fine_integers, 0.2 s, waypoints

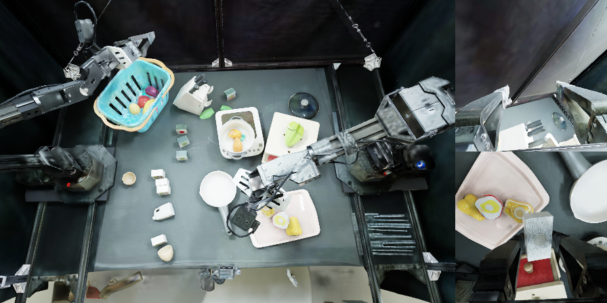R -110 -101 112, 0 -1 -100, 55 83 -1, 38. L 292 203 315, 79 -61 -5, -46 -65 60, 68. Camera -267 -13 872, 36 0 -93, -3 -100 -1
-10996,-10115,11239,9035,30085,-147,3764,29218,20272,31458,18184,-114,13824,6760

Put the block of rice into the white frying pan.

-8451,-2793,10828,10774,29621,-56,0,29211,20266,31443,18194,-126,13822,6760
